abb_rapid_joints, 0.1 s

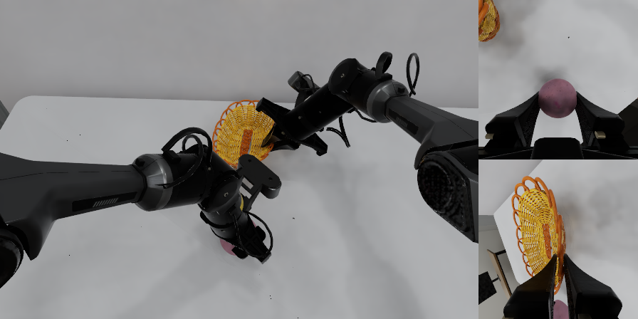R joints 18 135 -111 36 55 10, 485 -37 81, 11 57 -81, -15 -80 -58, 10. L joints -44 112 -70 1 37 -2, 295 12 62, 17 -16 -97, -70 -72 -1, 55. Camera 16 -6 636, 61 4 -79, 6 -100 0
T_ROB_R: MoveAbsJ [18.2,135.0,-111.0,36.3,55.0,9.9], vmax, fine, tool0;
T_ROB_R: g_MoveTo 9.5;
T_ROB_L: MoveAbsJ [-44.3,112.2,-69.9,1.2,36.9,-2.0], vmax, fine, tool0;
T_ROB_L: g_MoveTo 55.3;

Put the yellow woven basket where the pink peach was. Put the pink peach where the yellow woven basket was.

T_ROB_R: MoveAbsJ [18.1,134.7,-112.2,35.9,57.1,10.5], vmax, fine, tool0;
T_ROB_R: g_MoveTo 0.0;
T_ROB_L: MoveAbsJ [-44.5,111.6,-70.7,1.1,37.5,-2.3], vmax, fine, tool0;
T_ROB_L: g_MoveTo 45.5;
